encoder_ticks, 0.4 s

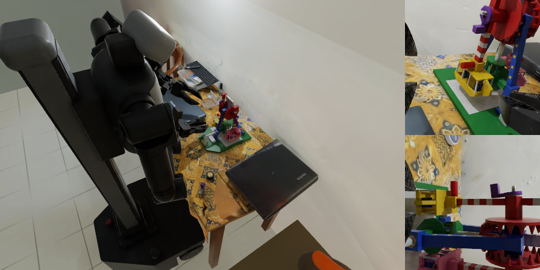R joints -4 -17 73 -107 -20 5 -70, 343 63 77, 95 6 -30, 6 -100 -1, 24. L joints -24 91 -70 -124 -13 -3 14, 379 212 119, 64 -63 -44, -53 5 -85, 29. Camera -62 -707 959, 30 60 -74, 89 -45 0
1999,1853,2883,834,1822,2103,1251,24,1779,3082,1252,640,1906,2017,2208,29

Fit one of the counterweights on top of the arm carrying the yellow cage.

1999,1853,2883,834,1822,2103,1251,24,2059,3259,1463,798,1815,1926,2252,29
